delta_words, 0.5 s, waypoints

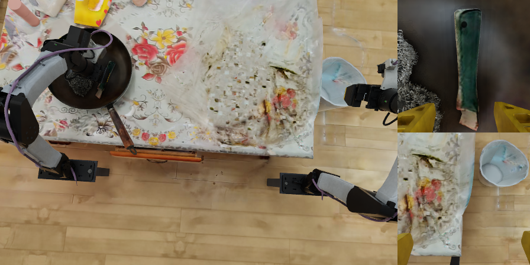R 520 719 242, 3 89 46, 100 -1 -4, 94. L -350 963 388, 11 99 13, 94 -6 -32, 51. Camera 1036, 4 98 17, 100 -4 0

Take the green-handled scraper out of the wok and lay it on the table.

L right 7 down 37 away 11 tipaway 1 cw 1 close 1
